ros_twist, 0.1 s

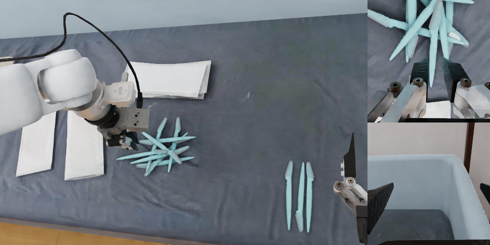R 373 -273 373, 100 3 3, 3 -100 -3, 97. L 471 232 68, 0 0 -100, -99 -15 0, 17. Camera 149 -199 858, 41 34 -84, 16 -94 -30

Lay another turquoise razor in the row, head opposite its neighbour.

right_twist: {linear: {x: 0.000, y: 0.000, z: 0.000}, angular: {x: 0.00, y: 0.00, z: 0.00}}
right_gripper: {position: 0.097}
left_twist: {linear: {x: 0.007, y: 0.054, z: -0.079}, angular: {x: 0.00, y: 0.00, z: 0.00}}
left_gripper: {position: 0.023}
